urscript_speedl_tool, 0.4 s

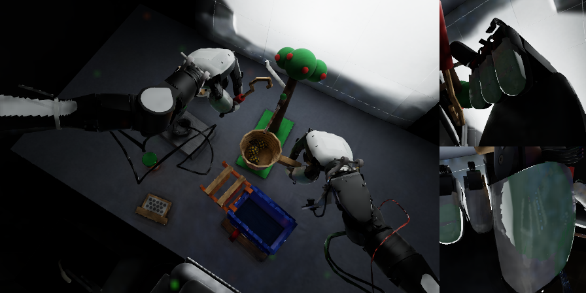R 173 658 216, -73 66 21, -32 -5 -95, 16, tips 35 92 71, 35 51 76, 22 75 8, 38 73 -4, 53 71 -16. L 39 556 333, 77 62 -17, 23 -1 97, 15, tips 28 -93 77, 26 -51 79, 19 -74 16, 36 -73 4, 52 -73 -8. Camera 740, 0 93 37, 100 0 0

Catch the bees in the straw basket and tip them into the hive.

speedl(in_tool([-0.084, 0.003, -0.117, 0.07, 0.01, -0.60]), a=5) # right
rq_move(255) # right
set_thumb([0.000, 0.000, 0.000]) # right
set_index([0.000, 0.000, 0.000]) # right
set_middle([0.000, 0.000, 0.000]) # right
set_ring([0.000, 0.000, 0.000]) # right
set_little([0.000, 0.000, 0.000]) # right
speedl(in_tool([0.002, -0.001, 0.001, -0.02, 0.00, -0.03]), a=5) # left
rq_move(255) # left
set_thumb([0.000, 0.000, 0.000]) # left
set_index([0.000, 0.000, 0.000]) # left
set_middle([0.000, 0.000, 0.000]) # left
set_ring([0.000, 0.000, 0.000]) # left
set_little([0.000, 0.000, 0.000]) # left
